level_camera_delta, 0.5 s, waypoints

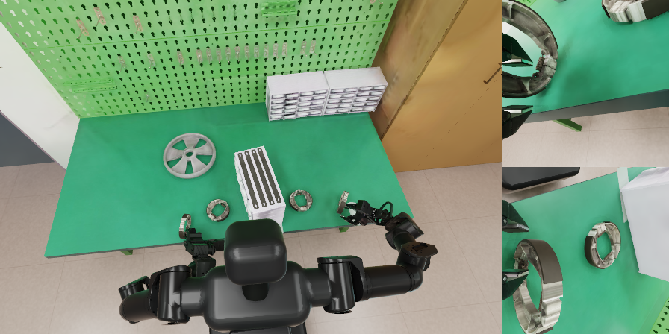R 430 1319 539, -62 66 42, 41 -18 89, 45. L -325 1331 429, -50 71 50, -14 50 -86, 45. Camera 1371, -2 85 52, 100 2 0

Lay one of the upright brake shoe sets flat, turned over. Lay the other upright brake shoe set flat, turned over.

R492500505500499500455 L490502503500500500455
